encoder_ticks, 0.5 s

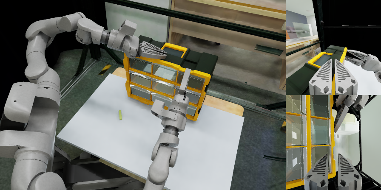R joints -27 -45 -52 -120 -27 2 -1, 554 157 300, 45 85 29, -14 -25 96, 42. L joints 154 71 -123 -143 -133 39 35, 473 270 326, 93 -19 -32, -19 -98 1, 9. Camera 283 -462 897, 9 66 -74, 99 -14 0
1743,1536,1456,686,1740,2075,2035,42,3801,2857,651,422,530,2496,2451,9

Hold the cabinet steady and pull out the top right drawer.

1733,1517,1463,669,1745,2076,2026,41,3803,2857,652,421,530,2498,2451,10
